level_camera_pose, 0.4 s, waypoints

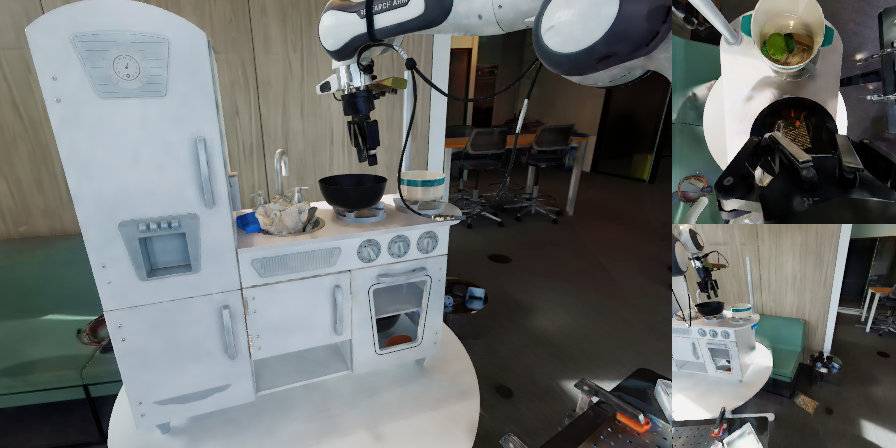R 73 117 836, 16 99 4, 27 -1 -96, 66. Camera 518, -1 31 95, 100 3 0
R518529459516599504527499404066

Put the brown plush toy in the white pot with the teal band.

R516529460516598506532500405066
